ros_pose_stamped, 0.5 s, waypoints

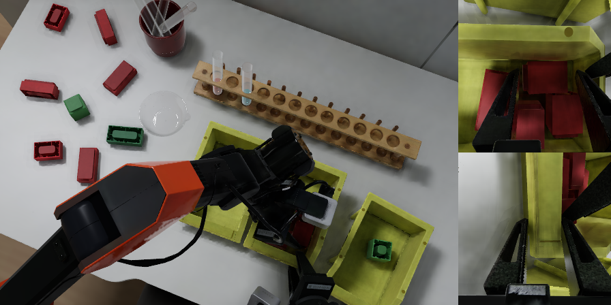R 285 -44 43, 66 46 -59, 65 3 75, 27. L 339 -31 50, -5 -64 -77, -99 -5 11, 49. Camera 178 29 937, 25 12 -96, 42 -91 0
right_pose: {position: {x: 0.2848, y: -0.0440, z: 0.0432}, orientation: {x: 0.546, y: 0.705, z: 0.432, w: 0.134}}
right_gripper: {position: 0.0270}
left_pose: {position: {x: 0.3393, y: -0.0311, z: 0.0501}, orientation: {x: 0.695, y: -0.633, z: 0.209, w: 0.270}}
left_gripper: {position: 0.0488}

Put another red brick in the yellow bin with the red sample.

right_gripper: {position: 0.0140}
left_pose: {position: {x: 0.3357, y: 0.0046, z: 0.1480}, orientation: {x: 0.740, y: -0.574, z: 0.250, w: 0.248}}
left_gripper: {position: 0.0484}
